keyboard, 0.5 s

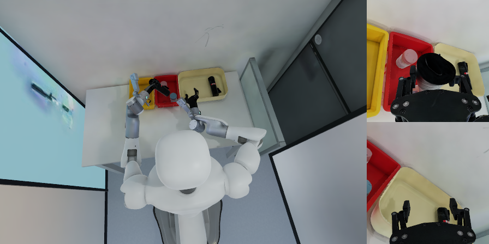R 36 1060 634, -13 15 98, 72 -67 20, 68. L -200 999 666, 27 46 85, 80 -60 7, 49. Camera 1242, -1 93 38, 100 1 0

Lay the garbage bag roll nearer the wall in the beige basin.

R> a44 r8 s24 i11 q7 l3 L> d38 r2 s4 k1 q1 l9 x42
